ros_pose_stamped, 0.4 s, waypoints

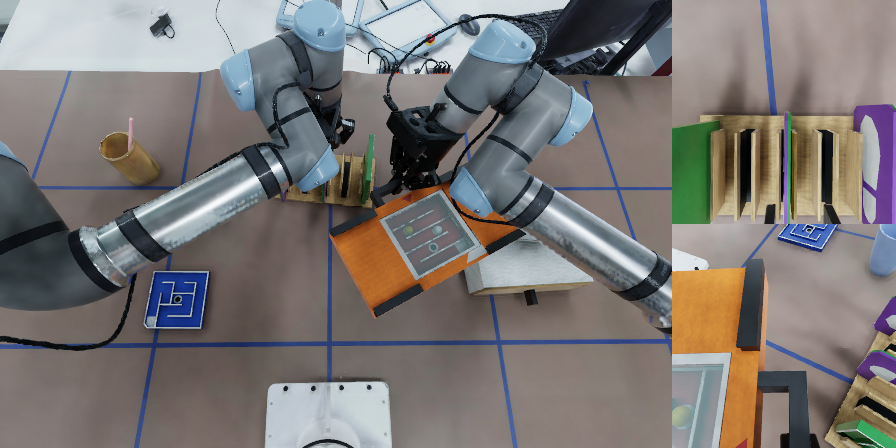R 506 -144 199, -27 36 -89, 89 46 -8, 16. L 630 8 157, 0 0 -100, 11 99 0, 40. Camera 191 -3 820, 35 -2 -94, -2 -100 2
right_pose: {position: {x: 0.5065, y: -0.1444, z: 0.1986}, orientation: {x: -0.514, y: -0.826, z: -0.085, w: 0.215}}
right_gripper: {position: 0.0163}
left_pose: {position: {x: 0.6302, y: 0.0076, z: 0.1574}, orientation: {x: -0.055, y: -0.998, z: -0.001, w: 0.002}}
left_gripper: {position: 0.0401}

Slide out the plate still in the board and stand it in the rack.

right_pose: {position: {x: 0.5065, y: -0.1444, z: 0.1985}, orientation: {x: -0.514, y: -0.826, z: -0.085, w: 0.215}}
right_gripper: {position: 0.0000}
left_pose: {position: {x: 0.6294, y: 0.0375, z: 0.1725}, orientation: {x: -0.054, y: -0.999, z: -0.001, w: 0.002}}
left_gripper: {position: 0.0399}
